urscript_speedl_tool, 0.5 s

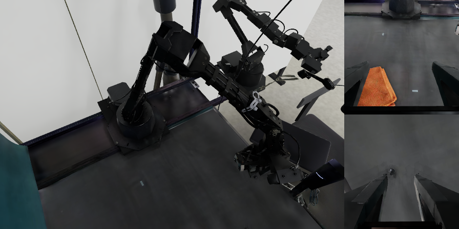R 265 668 274, 3 98 -21, -98 -1 -19, 27. L 198 437 -97, -49 20 85, 86 -2 51, 66. Camera 712, 0 80 60, 100 0 0

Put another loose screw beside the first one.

speedl(in_tool([-0.008, -0.008, 0.018, 0.00, 0.01, 0.00]), a=5) # right
rq_move(151) # right
speedl(in_tool([0.000, 0.000, 0.000, 0.00, 0.00, 0.00]), a=5) # left
rq_move(0) # left
